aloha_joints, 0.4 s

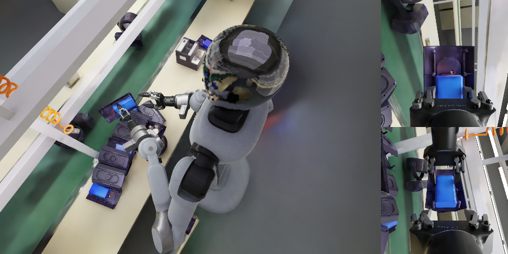R joints -92 72 -3 138 -84 -20 -24, 406 -24 1039, 93 33 -15, 21 -15 97, 70. L joints 73 -50 -2 -132 -115 -22 -29, 483 59 1029, 89 -40 -24, 21 -13 97, 55. Camera -23 288 1911, 16 -32 -93, -89 -45 0
[1.279, -0.869, -0.039, -2.307, -2.009, -0.383, -0.507, 0.54, -1.600, 1.262, -0.047, 2.413, -1.471, -0.352, -0.422, 0.69]

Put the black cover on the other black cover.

[1.244, -0.900, -0.014, -2.288, -1.986, -0.386, -0.521, 0.39, -1.565, 1.270, -0.092, 2.404, -1.513, -0.383, -0.454, 0.70]
